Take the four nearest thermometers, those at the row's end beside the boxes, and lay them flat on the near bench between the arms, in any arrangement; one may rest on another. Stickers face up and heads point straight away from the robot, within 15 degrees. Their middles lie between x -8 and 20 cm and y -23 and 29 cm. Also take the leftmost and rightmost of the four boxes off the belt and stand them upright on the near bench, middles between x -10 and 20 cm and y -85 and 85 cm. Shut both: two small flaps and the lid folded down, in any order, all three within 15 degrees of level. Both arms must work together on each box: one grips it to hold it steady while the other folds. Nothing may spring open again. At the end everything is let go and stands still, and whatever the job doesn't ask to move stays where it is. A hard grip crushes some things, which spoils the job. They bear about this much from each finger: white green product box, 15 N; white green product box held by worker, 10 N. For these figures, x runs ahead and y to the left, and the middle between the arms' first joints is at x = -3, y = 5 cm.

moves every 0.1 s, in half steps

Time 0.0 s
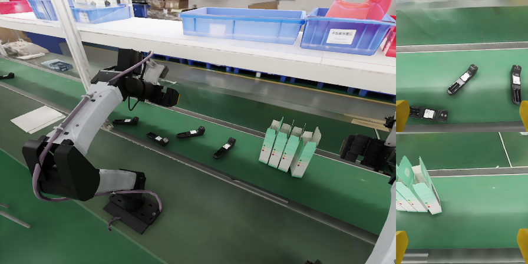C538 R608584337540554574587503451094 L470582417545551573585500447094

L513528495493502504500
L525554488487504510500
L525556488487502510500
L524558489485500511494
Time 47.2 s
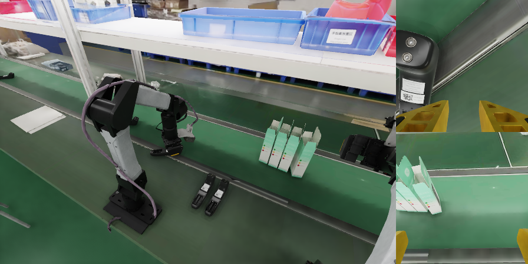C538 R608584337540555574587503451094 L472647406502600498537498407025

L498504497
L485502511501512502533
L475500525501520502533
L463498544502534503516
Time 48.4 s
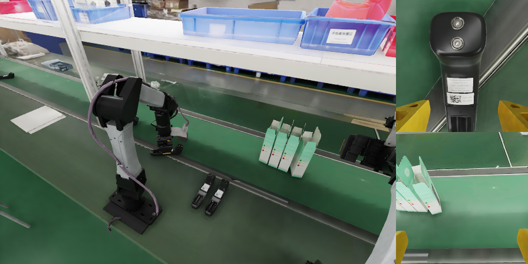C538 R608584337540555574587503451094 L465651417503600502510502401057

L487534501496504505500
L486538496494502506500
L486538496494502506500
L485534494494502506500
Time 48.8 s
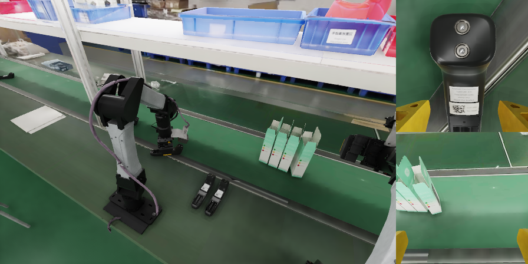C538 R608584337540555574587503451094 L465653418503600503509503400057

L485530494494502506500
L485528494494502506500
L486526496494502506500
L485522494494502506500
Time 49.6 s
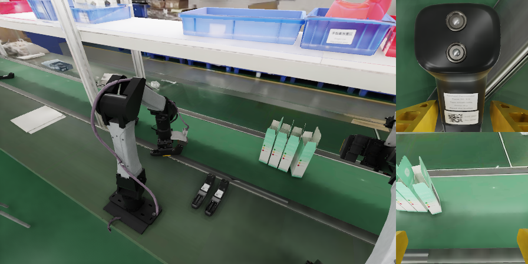C538 R608584337540555574587503451094 L464657417501600501509501400043

L492508498
L496504500
L498502501500500500481
L500500500500500500481
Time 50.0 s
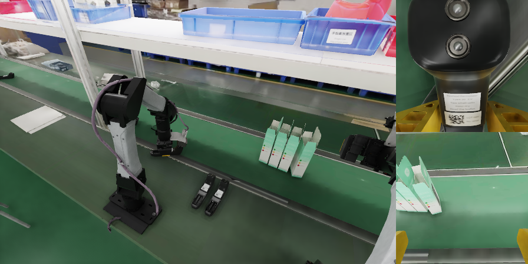C538 R608584337540555574587503451094 L463657417500600500508500400035

L500500500500500500489
L500500500500498500490
L500500500500500500490
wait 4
L500500500500498500514
L500500500500500500509
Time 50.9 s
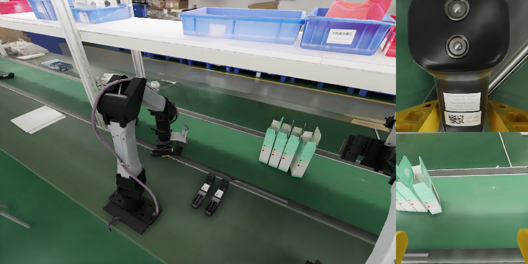C538 R608584337540555574587503451094 L463657417500600500508500400042

hold
hold
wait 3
L500504500
L500508500
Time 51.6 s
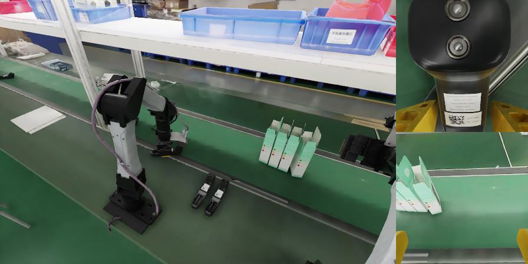C538 R608584337540555574587503451094 L463657417500600500508500400044

L500508500
L499504498
L500500500500500500480
L500500500500500500480
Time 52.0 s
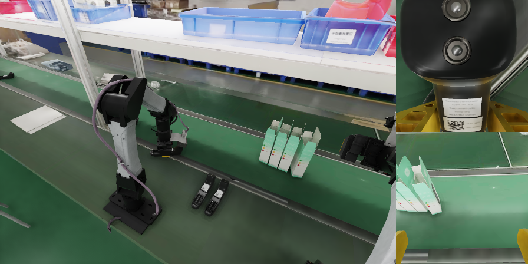C538 R608584337540555574587503451094 L463658417500600500508500400035

L500500500500500500489
L500500500500500500490
L500500500500500500490
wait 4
L503466494
L508432489500498500490
L519426480503482498490
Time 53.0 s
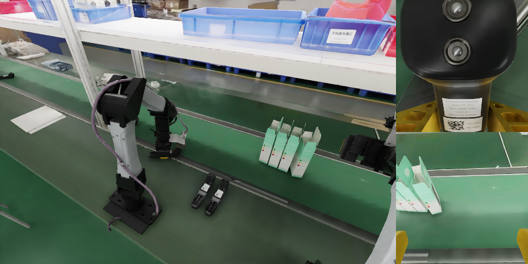C538 R608584337540555574587503451094 L462657413498600494508494401035

L534430495516466496490
L546446484518454495490
L547462465512448498490
L542476449508444498490
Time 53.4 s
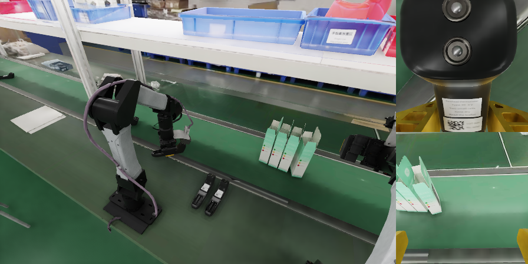C538 R608584337540555574587503451094 L468650408500600500526500404035

L538486437503440498490
L536486437503438498490
L538484437504436500490
L538484437504436500490
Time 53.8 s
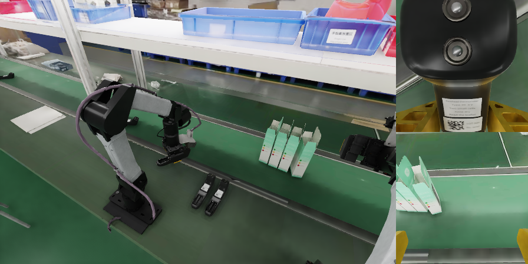C538 R608584337540555574587503451094 L475650398499600499549500413035

L537486438504436500490
L534488438503434498490
L535488439503434498490
L534488438503434498490
